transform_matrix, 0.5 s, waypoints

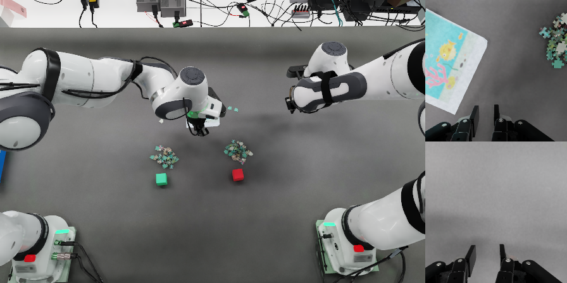R 460 -401 84, 0 0 -100, 13 -99 0, 35. L 388 1 54, -1 -1 -100, -87 -49 2, 24. Camera -80 -29 1024, 40 -3 -92, -3 -100 2
right matrix: 0.991 0.132 0.003 0.460 0.132 -0.991 -0.001 -0.401 0.003 0.001 -1.000 0.084; gripper: 0.035
left matrix: 0.490 -0.872 -0.014 0.388 -0.872 -0.490 -0.012 0.001 0.004 0.018 -1.000 0.054; gripper: 0.024

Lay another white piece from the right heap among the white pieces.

right matrix: 0.991 0.131 0.003 0.460 0.131 -0.991 0.000 -0.401 0.003 0.001 -1.000 0.084
left matrix: 0.249 -0.966 -0.064 0.333 -0.968 -0.249 -0.005 -0.119 -0.011 0.063 -0.998 0.039
